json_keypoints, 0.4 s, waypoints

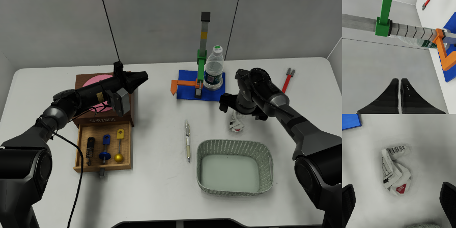R 440 -196 97, 19 -7 -98, -30 -95 1, 86. L 510 95 200, 49 -85 -18, -24 7 -97, 0. Camera 11 6 880, 48 2 -88, -2 -100 -3
{"right": {"points": [416.8, -188.1, 214.7, 456.1, -145.7, 97.0, 424.2, -246.6, 97.5]}, "left": {"points": [450.8, 197.4, 221.7, 507.5, 95.9, 190.5, 512.3, 94.6, 209.9]}}

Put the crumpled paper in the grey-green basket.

{"right": {"points": [419.5, -189.3, 193.4, 456.7, -144.3, 75.9, 429.0, -247.1, 76.0]}, "left": {"points": [450.7, 197.4, 221.4, 507.4, 95.9, 190.2, 512.1, 94.6, 209.6]}}
